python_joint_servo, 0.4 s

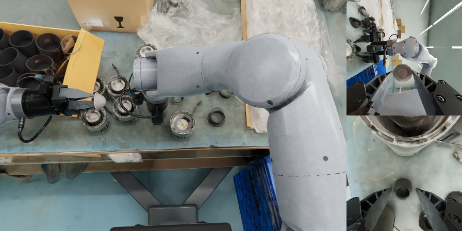R joints 13 -95 -51 -75 84 39 28, 405 36 15, 0 0 -100, 100 -1 0, 52. L joints 161 27 -114 -83 -119 44 -84, 351 188 234, 0 -100 0, 0 0 100, 44. Camera 101 -1 777, 36 -1 -93, -4 -100 0
right.servo_j([0.226, -1.650, -0.886, -1.316, 1.472, 0.682, 0.487])
right.gripper.move(0.052)
left.servo_j([2.803, 0.470, -1.997, -1.454, -2.072, 0.765, -1.461])
left.gripper.move(0.044)

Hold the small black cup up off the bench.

right.servo_j([0.225, -1.650, -0.889, -1.312, 1.471, 0.679, 0.498])
right.gripper.move(0.043)
left.gripper.move(0.000)
